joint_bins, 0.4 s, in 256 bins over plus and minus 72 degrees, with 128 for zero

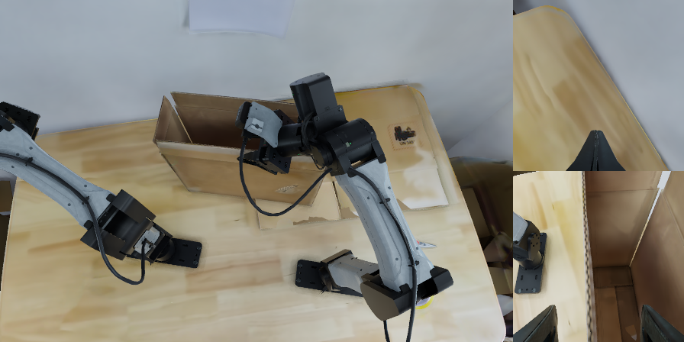R joints 35 75 93 -69 -38 -40, 186 26 353, 5 79 -61, 100 -4 3, 53. L joints 66 79 98 -78 15 -18, 161 493 321, 44 36 -82, 90 -25 37, 0. Camera -99 -40 970, 36 6 -93, 16 -99 0

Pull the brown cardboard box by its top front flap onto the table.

133 136 137 120 133 125 139 128 128 128 128 128 128 0
